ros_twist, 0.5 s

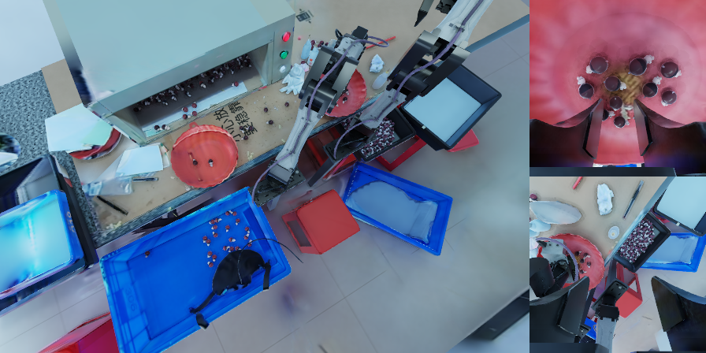R 127 -416 316, 28 -38 -88, -80 -60 0, 87. L 222 -226 27, 14 -22 -97, -83 -56 1, 41. Camera -130 302 798, 22 -13 -97, -50 -86 0

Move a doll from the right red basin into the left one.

right_twist: {linear: {x: 0.000, y: 0.000, z: 0.000}, angular: {x: 0.00, y: 0.00, z: 0.00}}
right_gripper: {position: 0.087}
left_twist: {linear: {x: -0.003, y: -0.001, z: -0.001}, angular: {x: -0.01, y: 0.01, z: -0.01}}
left_gripper: {position: 0.009}
